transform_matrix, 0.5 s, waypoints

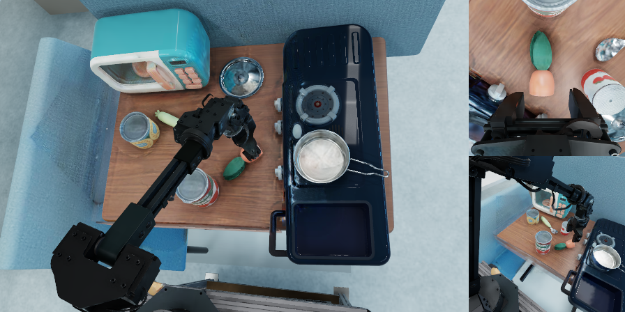R 352 -87 79, 0 0 -100, 69 72 0, 51. Camera 162 -243 747, 23 23 -94, 11 -97 -21
matrix: -0.720 0.694 0.001 0.352 0.694 0.720 0.003 -0.087 0.001 0.003 -1.000 0.079; gripper: 0.051

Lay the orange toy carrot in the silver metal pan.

matrix: -0.736 0.676 0.003 0.348 0.676 0.736 0.008 -0.089 0.003 0.008 -1.000 0.025; gripper: 0.052
